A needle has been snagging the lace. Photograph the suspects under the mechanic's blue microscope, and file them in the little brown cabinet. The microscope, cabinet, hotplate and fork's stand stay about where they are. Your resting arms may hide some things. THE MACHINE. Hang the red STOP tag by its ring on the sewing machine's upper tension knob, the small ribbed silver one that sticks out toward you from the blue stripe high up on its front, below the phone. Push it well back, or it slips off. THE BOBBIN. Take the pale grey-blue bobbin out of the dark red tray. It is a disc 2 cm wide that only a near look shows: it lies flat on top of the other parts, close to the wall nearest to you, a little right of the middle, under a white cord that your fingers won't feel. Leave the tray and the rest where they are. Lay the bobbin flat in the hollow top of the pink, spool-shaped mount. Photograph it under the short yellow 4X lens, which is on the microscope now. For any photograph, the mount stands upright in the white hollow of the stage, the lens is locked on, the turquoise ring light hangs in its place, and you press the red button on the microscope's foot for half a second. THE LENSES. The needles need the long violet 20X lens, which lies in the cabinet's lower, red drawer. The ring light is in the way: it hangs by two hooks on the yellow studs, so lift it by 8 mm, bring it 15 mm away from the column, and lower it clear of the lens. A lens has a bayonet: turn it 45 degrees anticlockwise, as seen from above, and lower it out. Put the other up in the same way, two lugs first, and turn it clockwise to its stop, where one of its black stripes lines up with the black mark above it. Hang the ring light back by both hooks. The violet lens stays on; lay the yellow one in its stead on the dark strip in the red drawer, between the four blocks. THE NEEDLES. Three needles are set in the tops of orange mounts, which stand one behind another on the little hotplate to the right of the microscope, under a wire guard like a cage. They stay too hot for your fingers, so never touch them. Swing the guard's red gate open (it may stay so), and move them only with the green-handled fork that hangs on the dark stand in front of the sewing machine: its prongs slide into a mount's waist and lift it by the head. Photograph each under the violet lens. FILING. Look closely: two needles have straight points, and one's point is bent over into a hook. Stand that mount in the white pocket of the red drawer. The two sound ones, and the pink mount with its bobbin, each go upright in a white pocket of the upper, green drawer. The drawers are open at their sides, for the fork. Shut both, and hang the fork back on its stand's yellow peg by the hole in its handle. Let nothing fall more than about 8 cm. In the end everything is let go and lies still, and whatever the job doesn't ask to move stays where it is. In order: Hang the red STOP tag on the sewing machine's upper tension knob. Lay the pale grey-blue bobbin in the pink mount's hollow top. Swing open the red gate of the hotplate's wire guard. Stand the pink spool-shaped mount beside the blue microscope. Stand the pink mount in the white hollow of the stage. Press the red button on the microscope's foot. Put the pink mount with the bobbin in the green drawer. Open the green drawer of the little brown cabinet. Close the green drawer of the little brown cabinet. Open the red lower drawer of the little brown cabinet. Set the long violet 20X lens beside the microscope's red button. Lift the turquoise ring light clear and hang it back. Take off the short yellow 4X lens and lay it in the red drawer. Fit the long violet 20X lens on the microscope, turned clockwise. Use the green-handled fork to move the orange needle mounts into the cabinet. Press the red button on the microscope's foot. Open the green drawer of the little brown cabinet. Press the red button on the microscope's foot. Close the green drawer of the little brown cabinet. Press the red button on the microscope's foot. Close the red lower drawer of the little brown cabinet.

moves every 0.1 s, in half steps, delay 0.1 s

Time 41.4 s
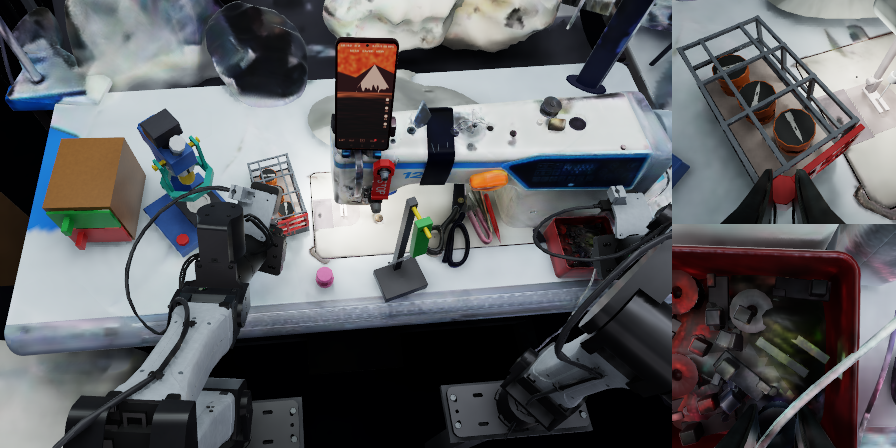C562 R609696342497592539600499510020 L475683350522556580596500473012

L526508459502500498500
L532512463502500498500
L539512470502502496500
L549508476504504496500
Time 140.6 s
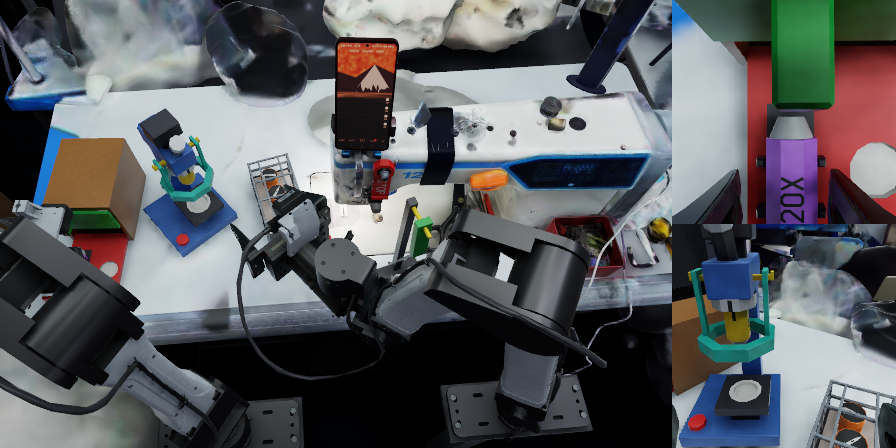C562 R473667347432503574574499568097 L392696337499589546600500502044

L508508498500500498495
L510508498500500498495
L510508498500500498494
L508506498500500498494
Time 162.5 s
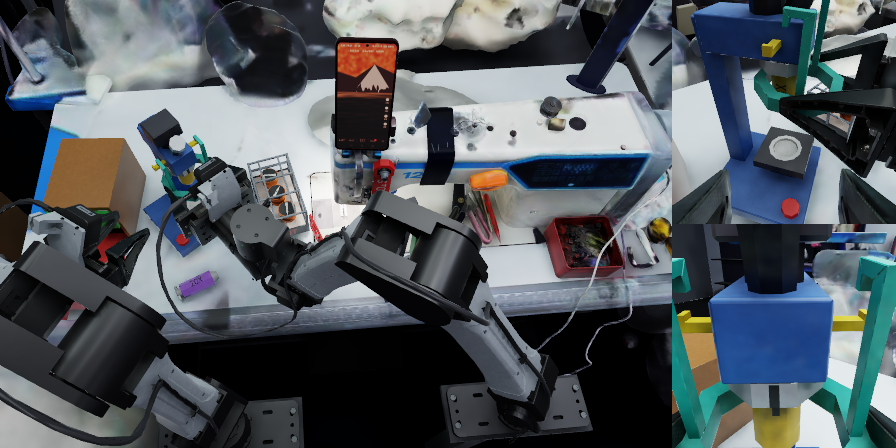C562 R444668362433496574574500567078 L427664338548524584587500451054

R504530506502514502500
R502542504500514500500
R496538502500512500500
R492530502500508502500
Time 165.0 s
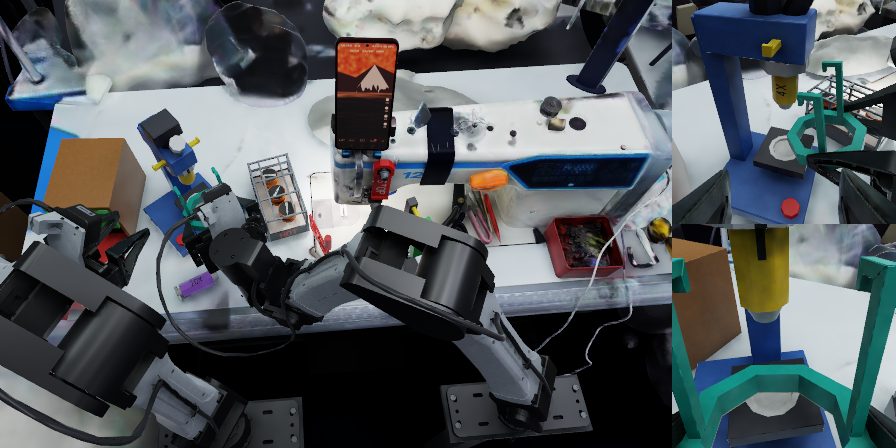C562 R452683352441523577579500561078 L427664338548524584587500451054

R590418418517458515500
R597416431515472513500
R593424442515480513500
R566444459512486509500
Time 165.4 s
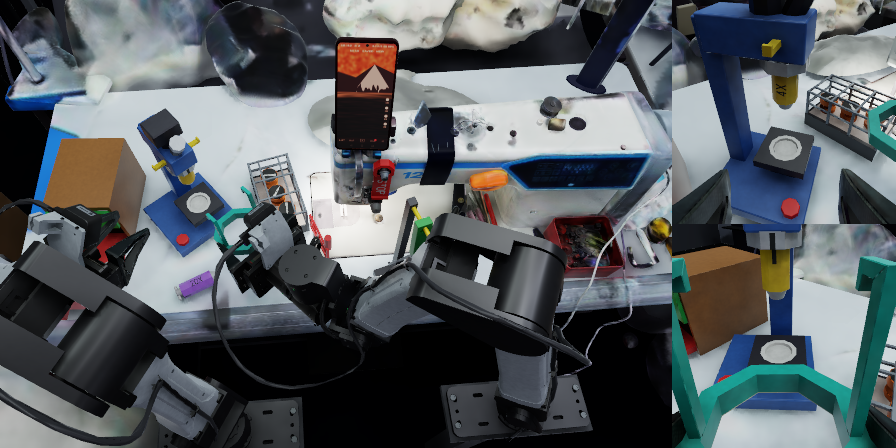C562 R467673341428516567568500573078 L427664338548524584587500451054

R547468472508490504500
R525484487504494502500
R514492495
R510492498
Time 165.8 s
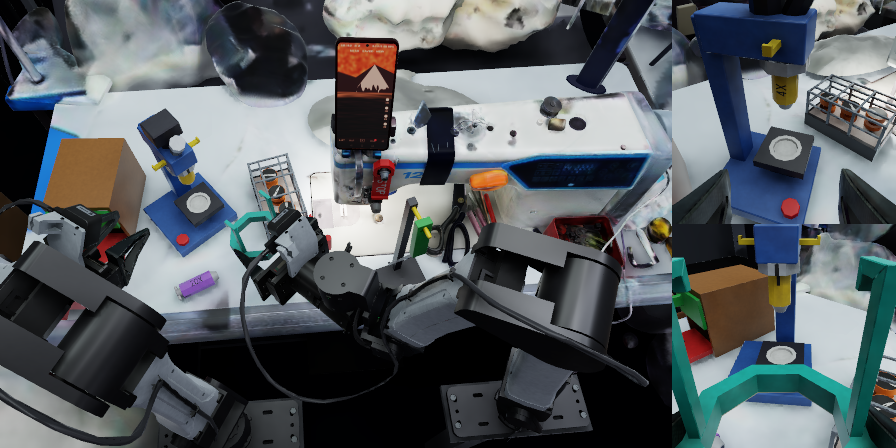C562 R472670338425514565566500575078 L427664338548524584587500451054

R512492499
R512492499
R512492499
R510492498
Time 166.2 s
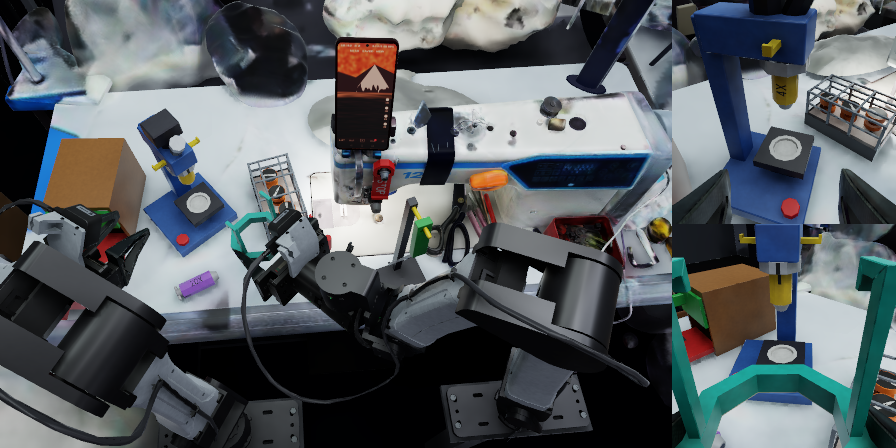C562 R472670338425514565565500576078 L427664338548524584587500451054

R504492500
R502496500
hold
hold
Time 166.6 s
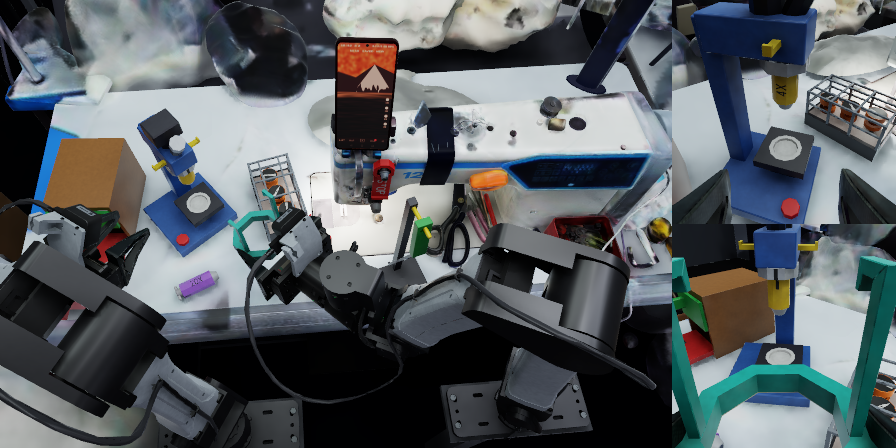C562 R473669338425513565565500576078 L427664338548524584587500451054

hold
L501498518504504504500
L500498538506506510500
L511506567506512508500
L522514589504516506500
L536516592502518500500
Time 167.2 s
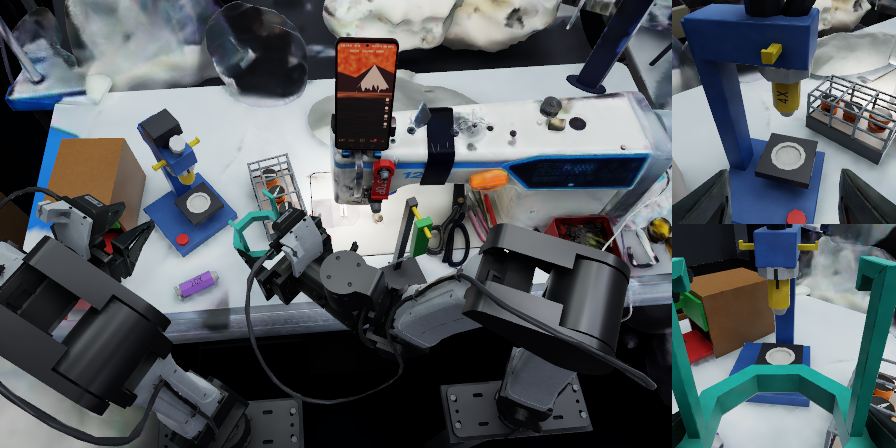C562 R473669338425513565565500576078 L429665344552525582584502446054

L542512588500520496500
L529512567500514496500
L518516549498510496500
L501512530
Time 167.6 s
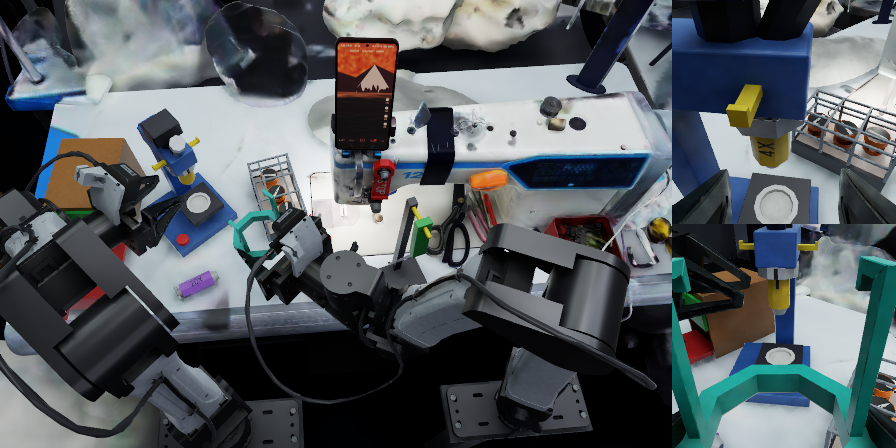C562 R473669338425513565565500576078 L438667355562524575577500436054

L493508520
L491502514
L493502512
L493502512
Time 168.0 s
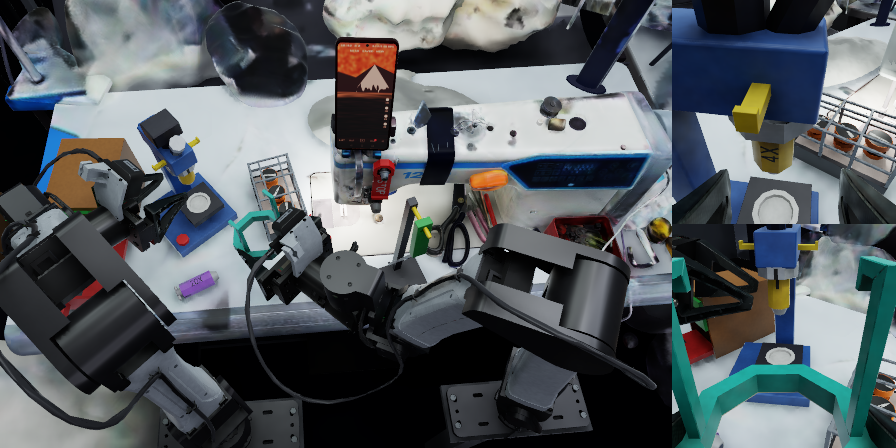C562 R473669338425513565565500576078 L438668357562524574577498436054

L493502512
L495500512
L496498508
L498498504
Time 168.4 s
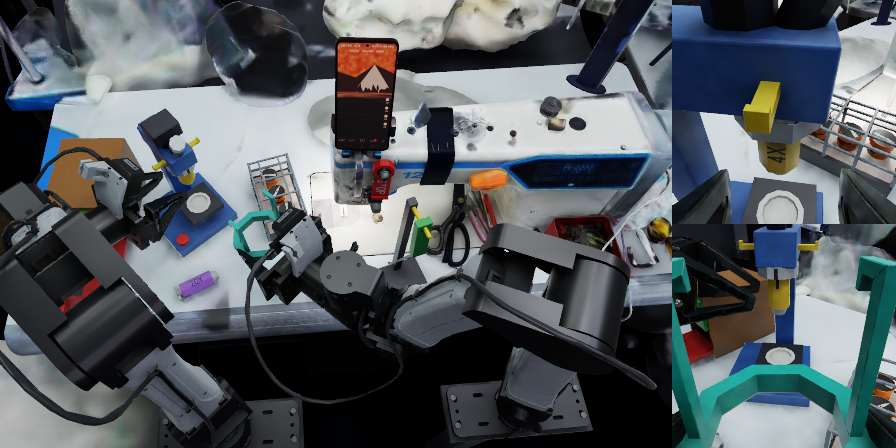C562 R473669338425513565565500576078 L437668358562524574577499436054

hold
hold
hold
L510506504500506500500
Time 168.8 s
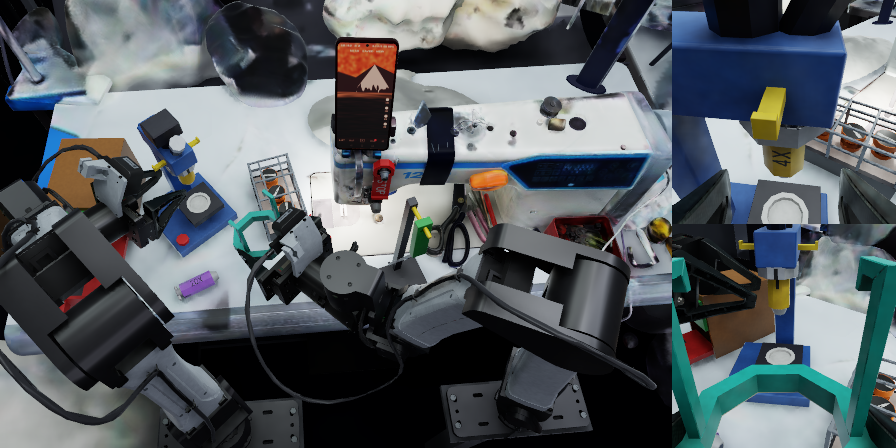C562 R473669338425513565565500576078 L437668358562524575577500436054

L518510507498512498500
L523512515498516498500
L527512515500518498500
L525510517502518500500
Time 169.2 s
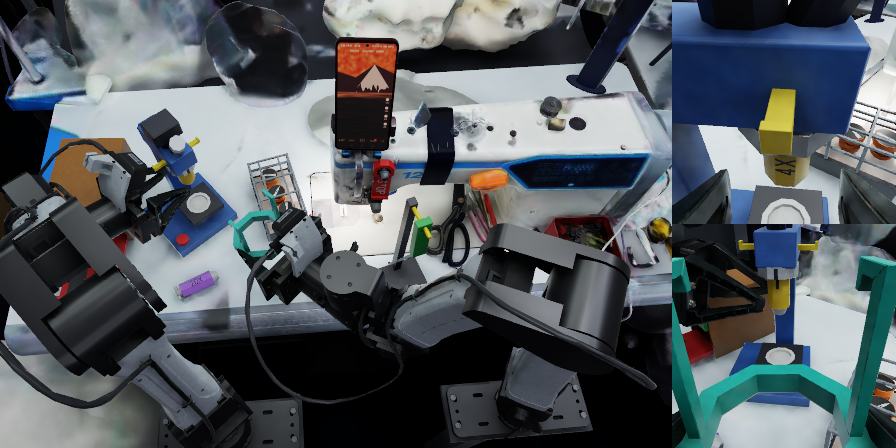C562 R473669338425513565565500576078 L438670361566524571573499432054

L521508521504516502500
L513502513504510500500
L510500502502506500500
L506498494
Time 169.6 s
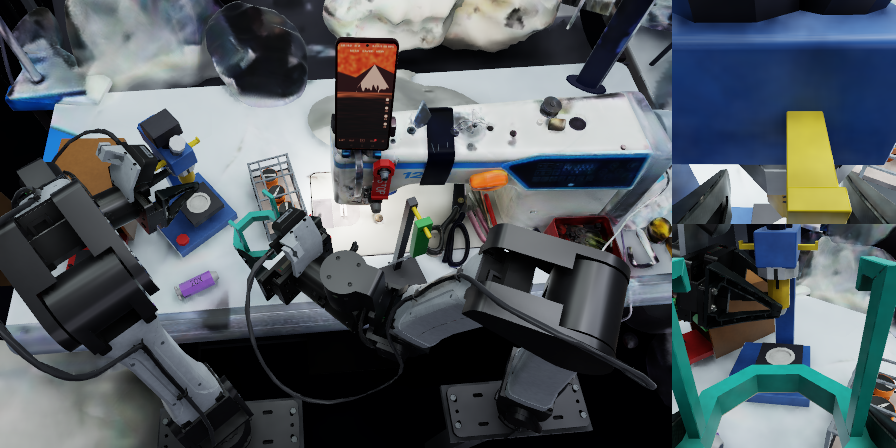C562 R473669338425513565565500576078 L441671365571525566568500427054

L504496496
L504498496502502498495
L504498496502502498495
L504498496502502498490
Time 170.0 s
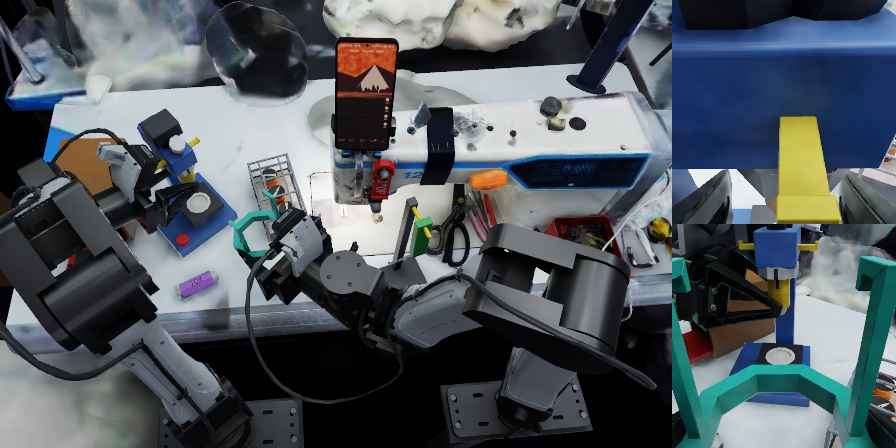C562 R473669338425513565565500576078 L441671364571525566568500426050

L502498496500500498490
L502496498502500498490
L500496500502500498490
L500496500502500498492
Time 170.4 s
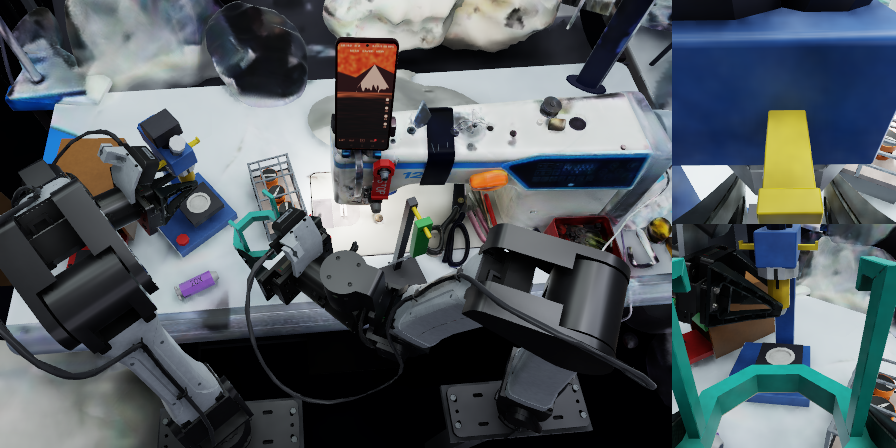C562 R473669338425513565565500576078 L441671364572525565567500426036

hold
hold
hold
hold
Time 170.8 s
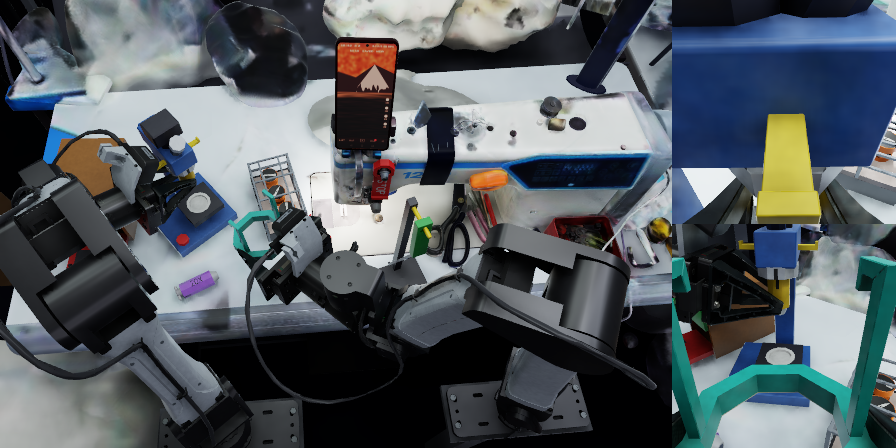C562 R473669338425513565565500576078 L442671364572524565567500426032

L500500500500500500495
L500500500500500500495
hold
hold
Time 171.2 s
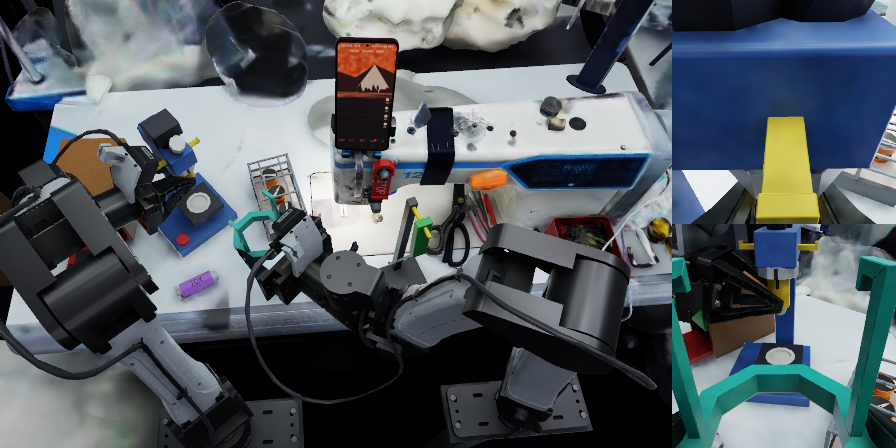C562 R473669338425513565565500576078 L442671364572524565567500426028

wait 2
L500500500500500500495
L500500500500500500495
L500500500500500500490
L500500500500500500490
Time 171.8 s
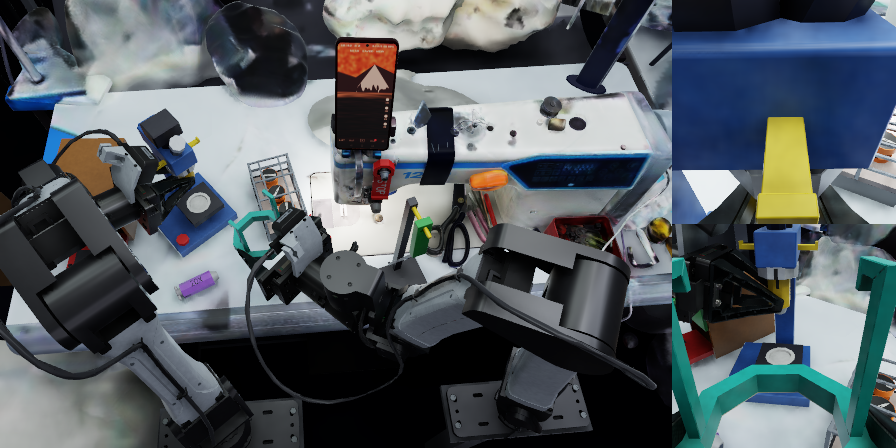C562 R473669338425513565565500576078 L442671364572524565567500426024

L500500500500500500495
L500500500500500500495
L500500500500500500495
L500500500500500500505
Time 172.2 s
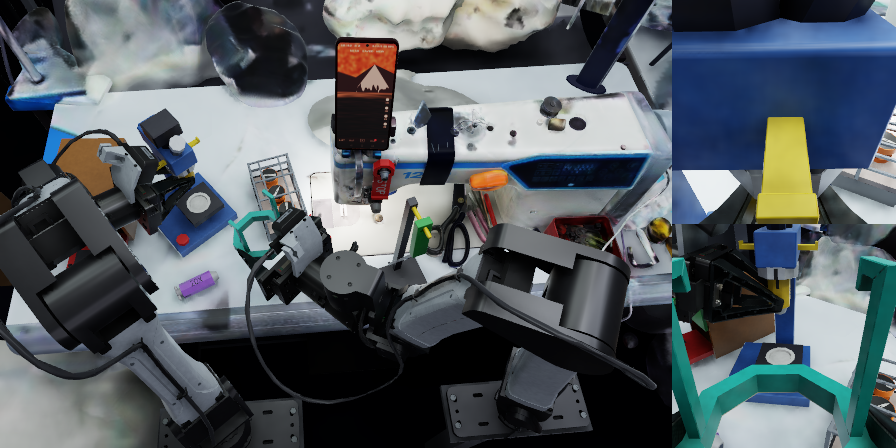C562 R473669338425513565565500576078 L442671364572523565567500426024

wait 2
L494500506502496502500
L489500512504492504500
L489502512504490504500
L489502512504488508500
L487502511502486510500
L488504509500484510500
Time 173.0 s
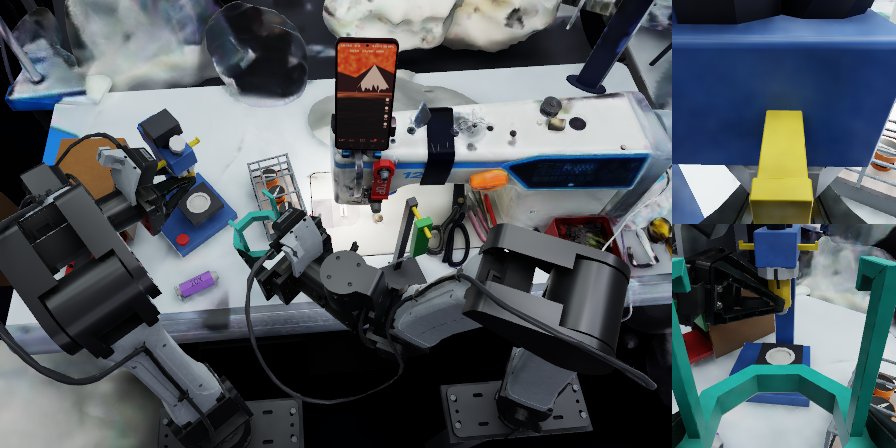C562 R473669338425513565565500576078 L442671364571520568569499428024

L488504509500484510500
L488504509497482512500
L487504511497482512500
L487502511497480512500
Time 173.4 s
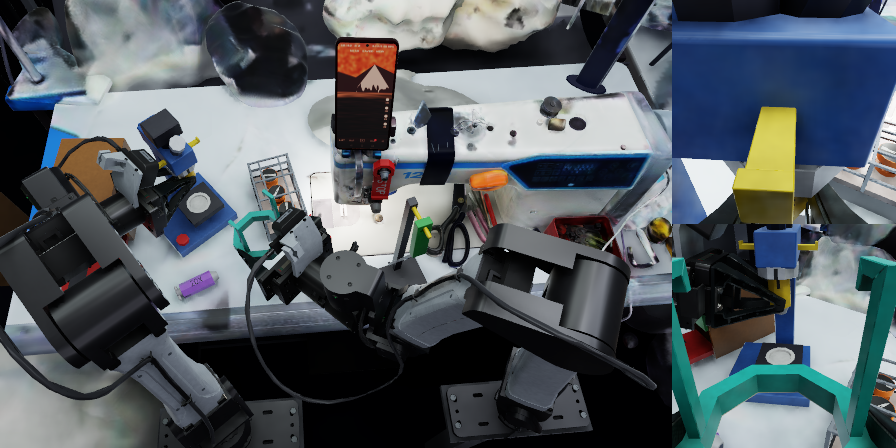C562 R473669338425513565565500576078 L442671364567519571573499431024

L487502511497478512500
L487502511498478510500
L485502511498476510500
L485500511498474510500
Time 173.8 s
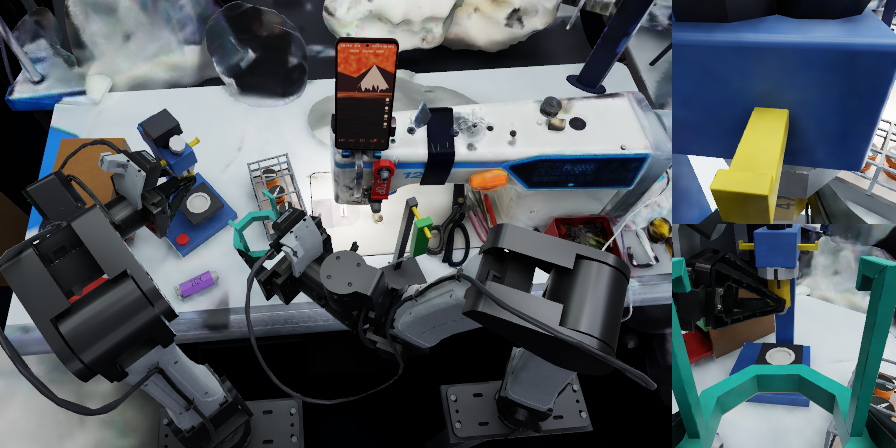C562 R473669338425513565565500576078 L442671364562519576577500437024

L485500511498472510500
L483500511498468508500
L481498513498466508500
L481498513500464506500
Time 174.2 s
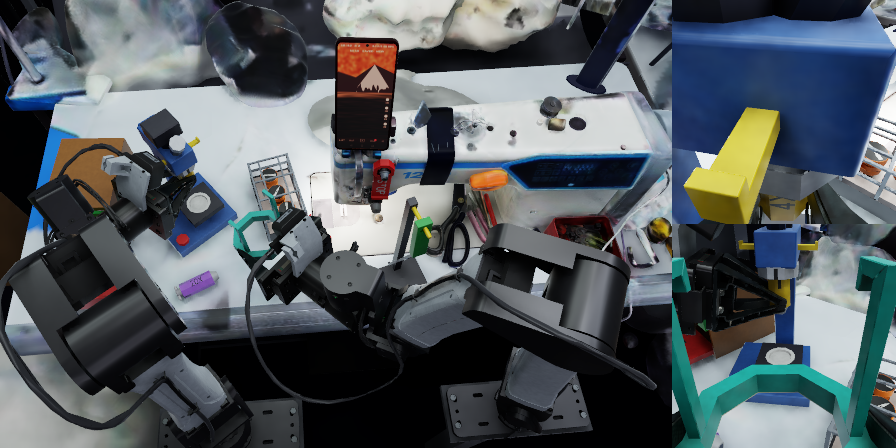C562 R473669338425513565565500576078 L442671364556520581582501443024

L479498513500460506500
L479498511500456504500
L480500509498456504500
L478500509498454502500
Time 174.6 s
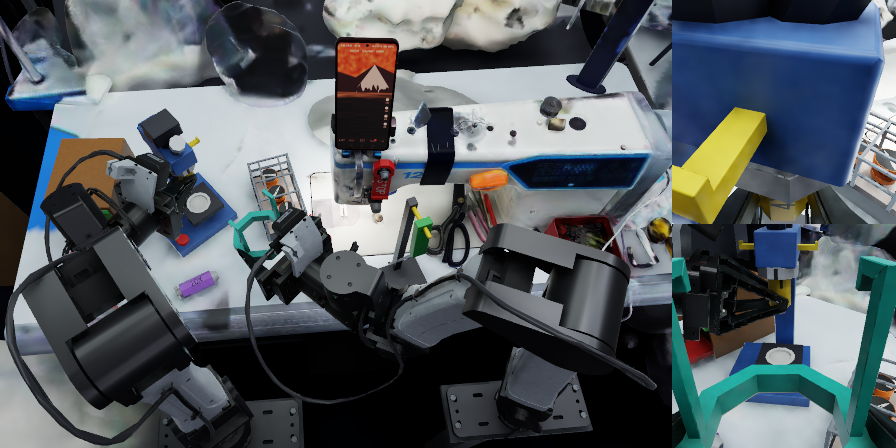C562 R473669338425513565565500576078 L442671364545521587589501454024

L478502507498454502500
L478502507498454500500
L478504505498454500500
L476504503496454500500
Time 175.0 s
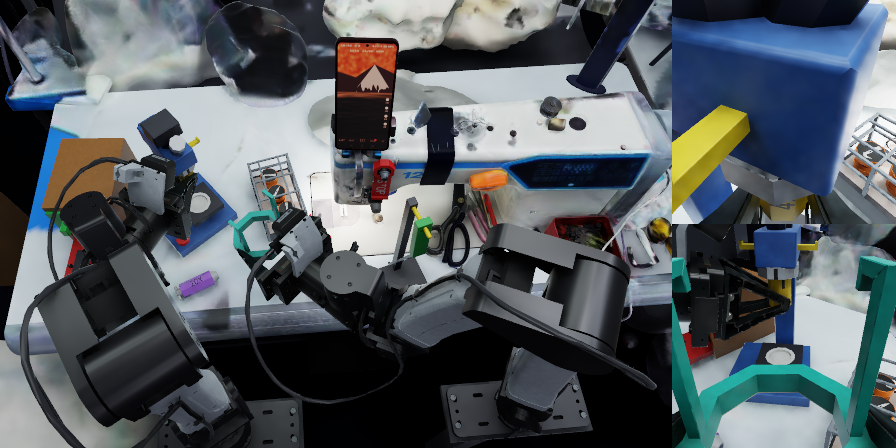C562 R473669338425513565565500576078 L442671364531521593595501468024

L476504503496452500500
L476504501496452498500
L480504501498456498500
L484504499498460498500
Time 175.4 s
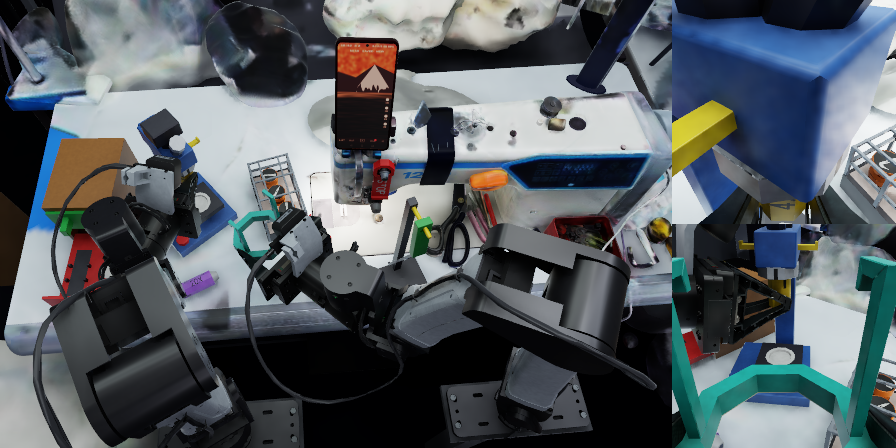C562 R473669338425513565565500576078 L442671364516522596599500483024

L492504500498468498500
L500504500498476498500
L498504500498482498500
L498504498500488498500
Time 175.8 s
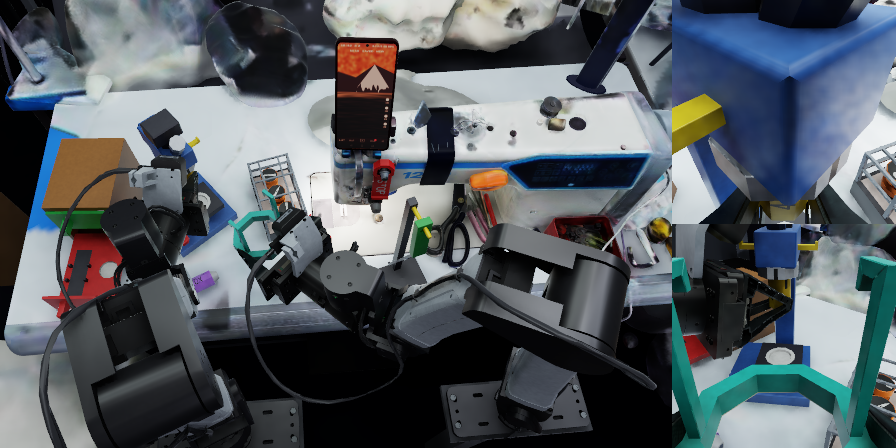C562 R473669338425513565565500576078 L442671365505523597600500495024

L498500498500492500500
L498496498502492500500
L496494500506492502500
L494488502510492504500
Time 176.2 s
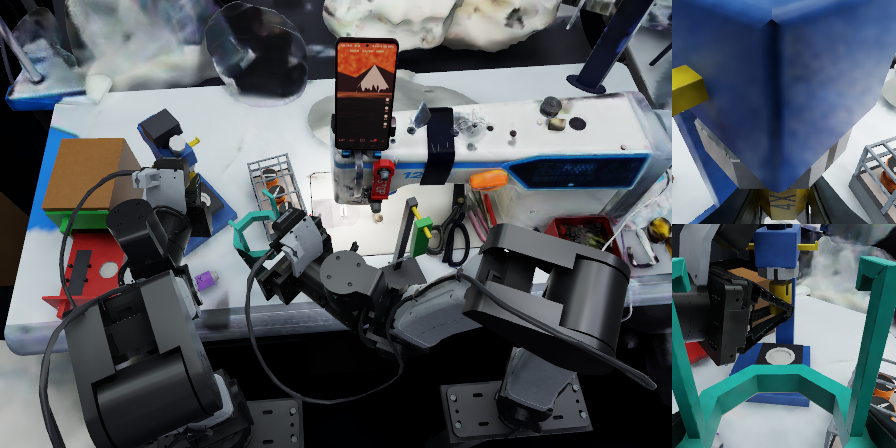C562 R473669338425513565565500576078 L443673364504526597600499496024

L488490503512492505500
L488494505510494504500
L488504503506494502500
L490508502504494502500
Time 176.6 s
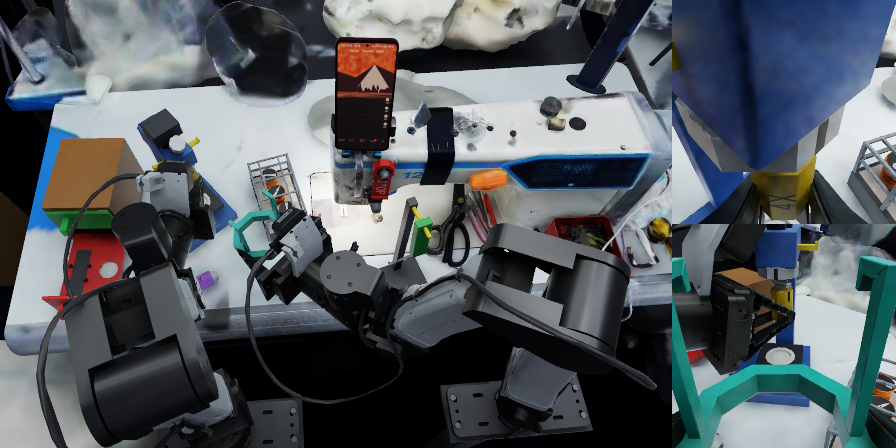C562 R473669338425513565565500576078 L443675364504525597600499496024

L490502502504494502500
L490494502506494502500
L490486502508496502500
L492486502508496502500
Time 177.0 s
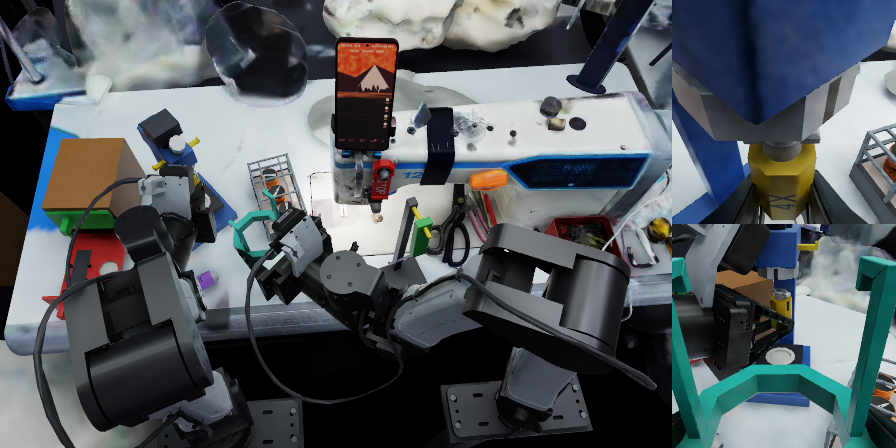C562 R473669338425513565565500576078 L443677364504526597600499497024

L492488502506496502500
L490490502506494502500
L490492502504494502500
L492494502
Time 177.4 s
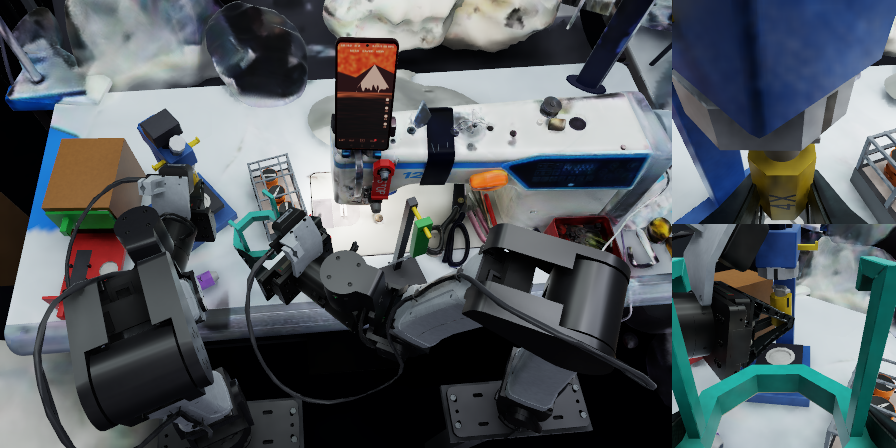C562 R473669338425513565565500576078 L443676364503524597600499497024

L496496502
hold
hold
hold
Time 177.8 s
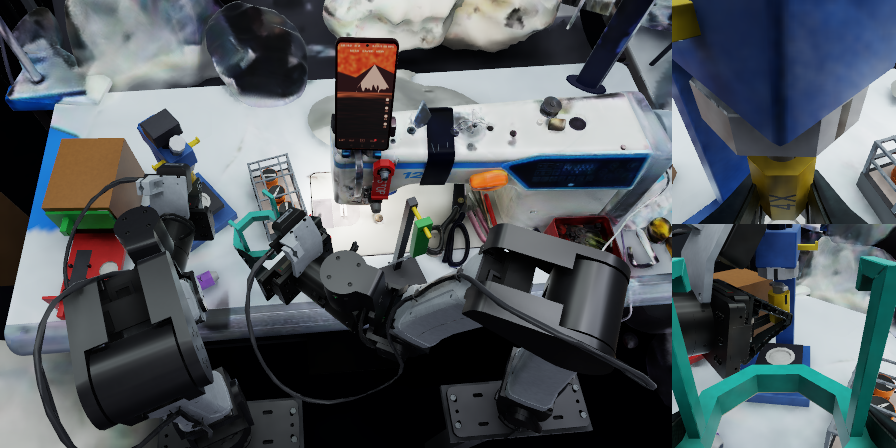C562 R473669338425513565565500576078 L442676364501523597600500499024

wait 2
L513510487494518500500
L521520473488536499500
L524530451480546499500
L523534437478550497500
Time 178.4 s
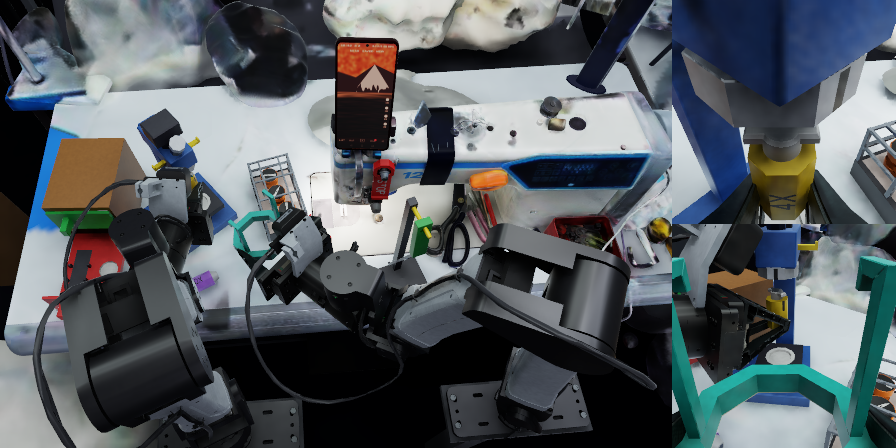C562 R473669338425513565565500576078 L442679361509528595600498492024

L523522431478548497500
L520518427476546495500
L508512426472536497500
L498510424470526497500
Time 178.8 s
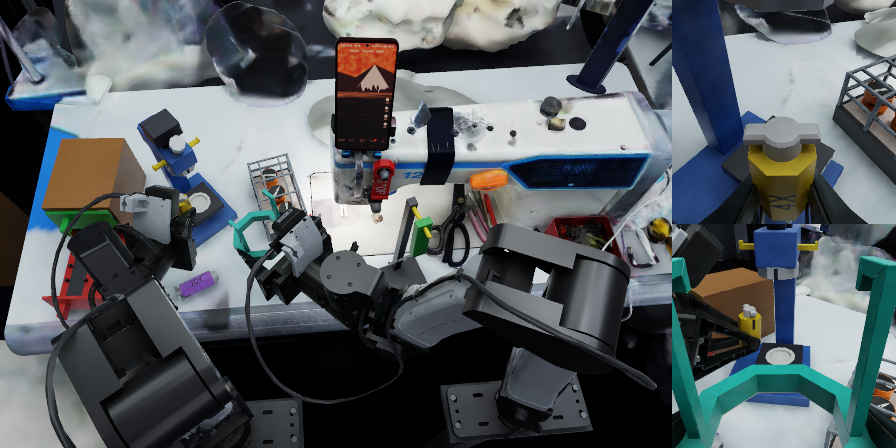C562 R473669338425513565565500576078 L439680352522539590597498478024

L486510419460512494500
L478512415454502494500
L462500406444494495500
L447496395436488497500
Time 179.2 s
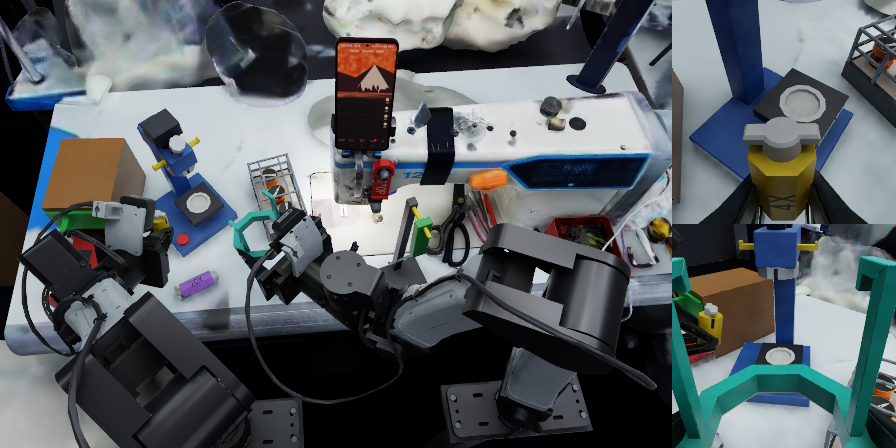C562 R473669338425513565565500576078 L430680343519555581598495480024

L420484380428480503500
L404482369422474504500
L393496387420474502500
L388510409420474502500
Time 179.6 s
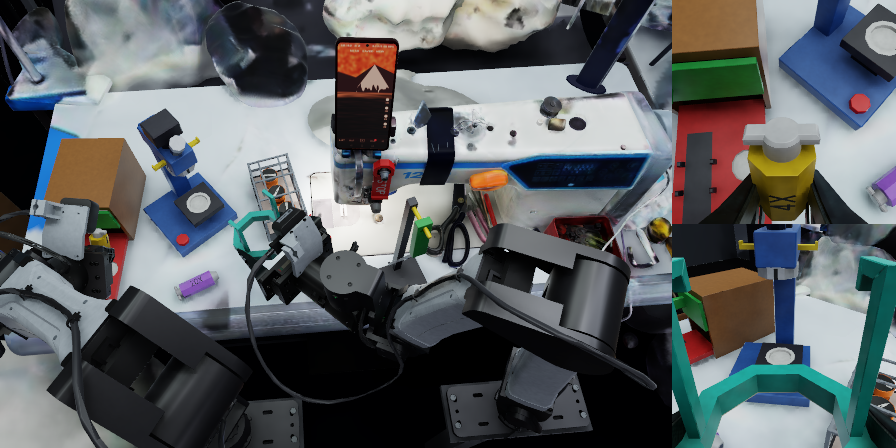C562 R473669338425513565565500576078 L411674331502575566600501496024

L406536463434486501500
L422550504450492500500
L459572524464498494500
L482582533476500491500
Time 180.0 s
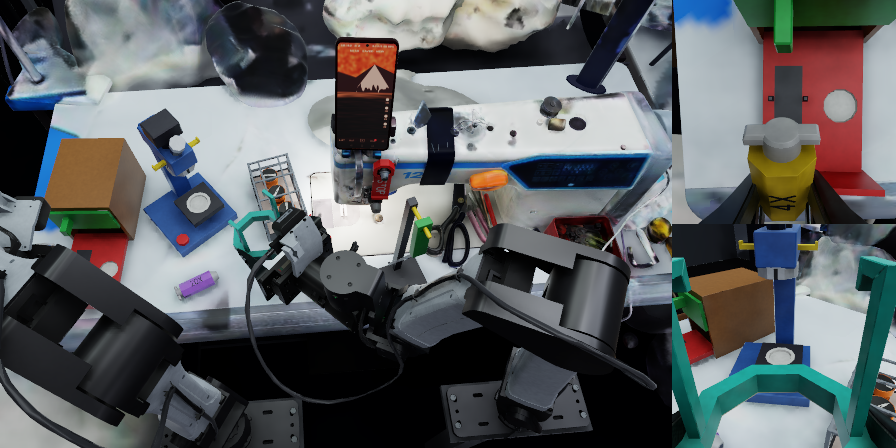C562 R473669338425513565565500576078 L393679328494591540600505503024

L501568520484500491500
L510552510490500492500
L512528503494500492500
L516518495494500492500
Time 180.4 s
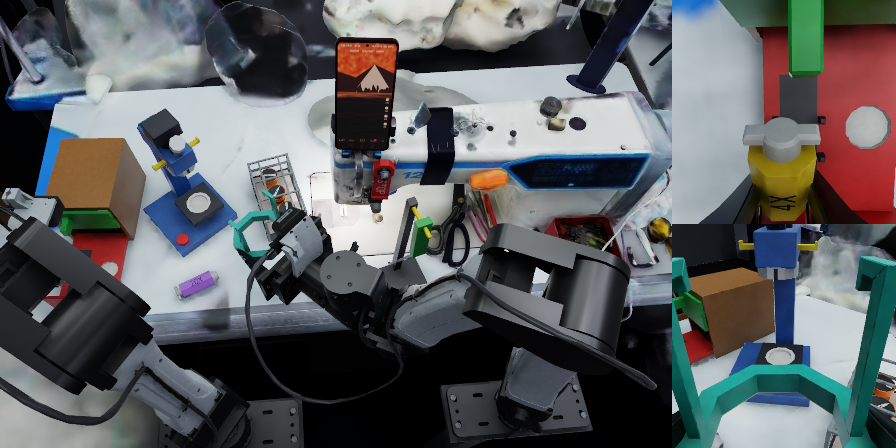C562 R473669338425513565565500576078 L391689333495594533600504502024

L518514493494500490500
L518512491494500490500
L520512493494500490500
L520512493494500490500
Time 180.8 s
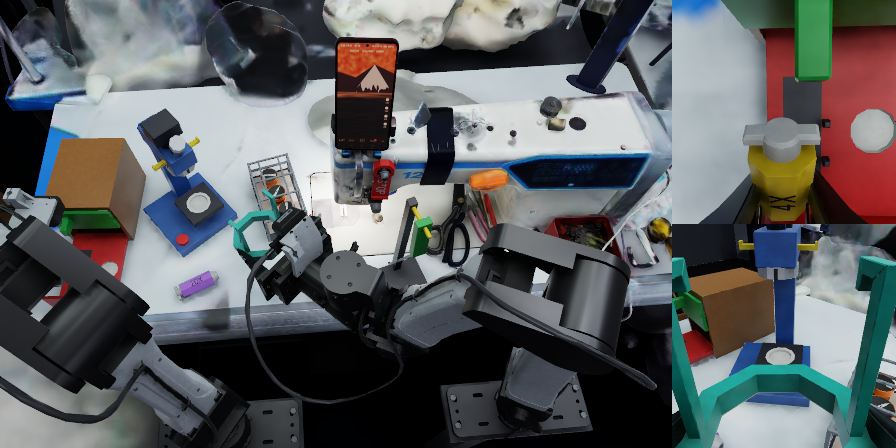C562 R473669338425513565565500576078 L391689333495594533600505502024

L520510493496500490500
L516508493496500490500
L512506493498500494500
L508504496
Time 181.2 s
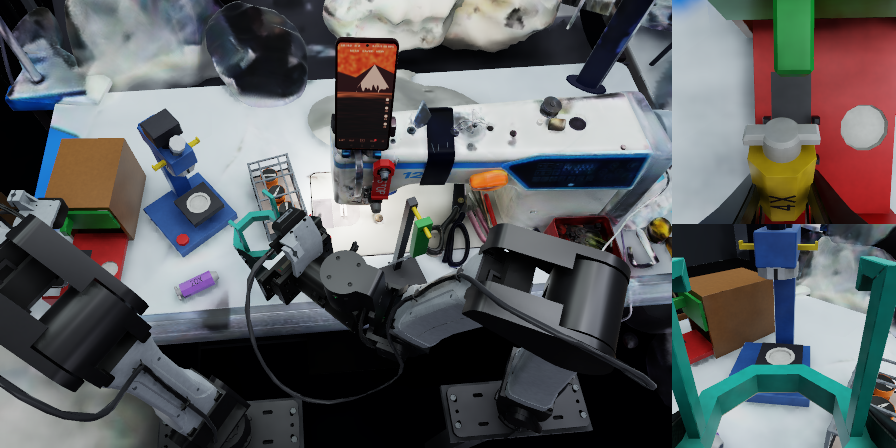C562 R473669338425513565565500576078 L393691332498595531600501502024

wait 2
L498496502
L498496502
L498496502
L500496502
L500496502
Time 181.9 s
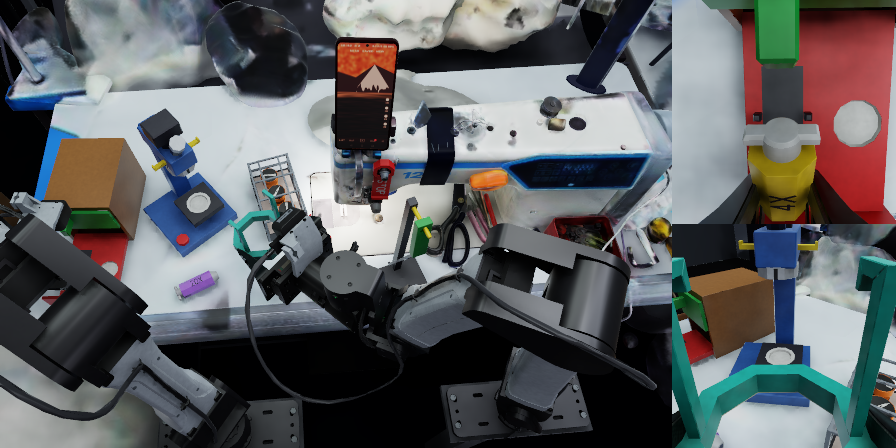C562 R473669338425513565565500576078 L394691332499595531600500502024

L500496502
L498496502
hold
L494504504
L490510506502500504500
L490520506
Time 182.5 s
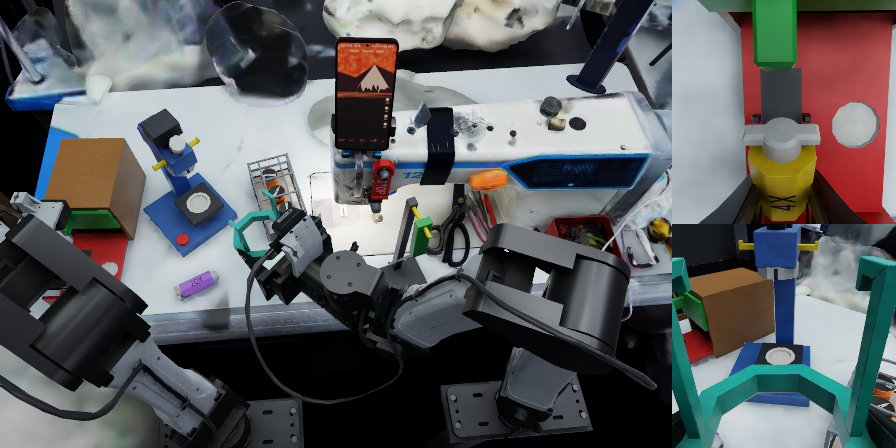C562 R473669338425513565565500576078 L394691332499595531600500502024

L492530504
L498536500500500500500
L500538496498500498500
L500528498
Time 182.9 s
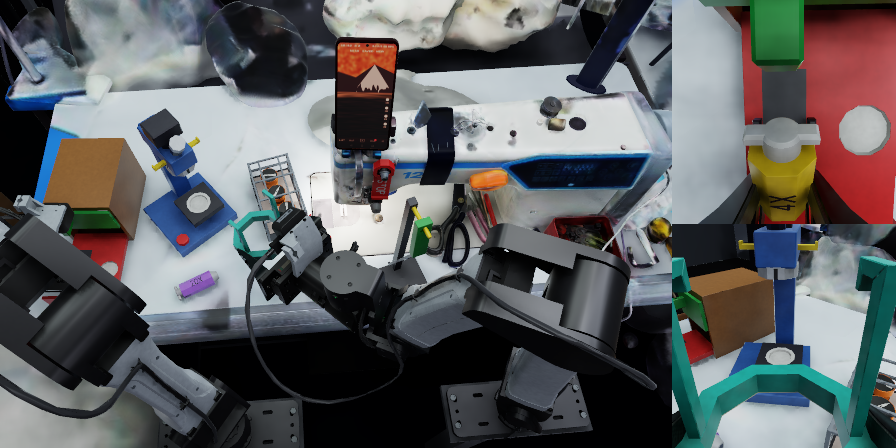C562 R473669338425513565565500576078 L394694332499595532600501502024

L498518500
L496510502
L496510502
L498510500
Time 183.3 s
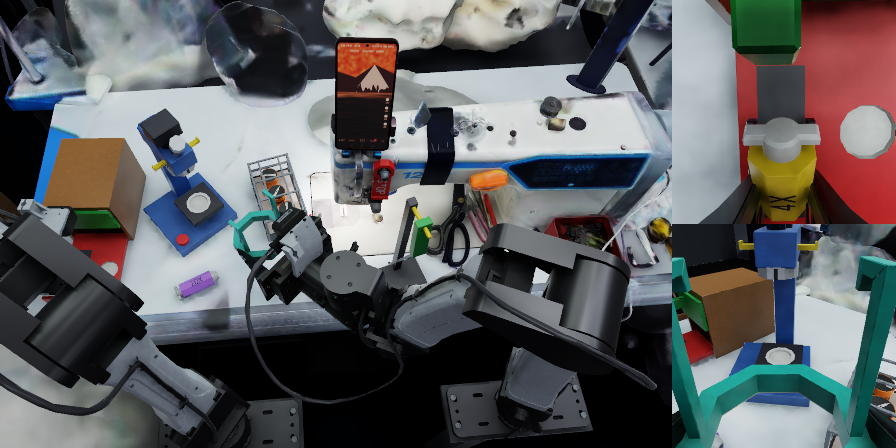C562 R473669338425513565565500576078 L394696332499595532600501502024

L498510500
L500506500500500498514
hold
L500500498500500500496
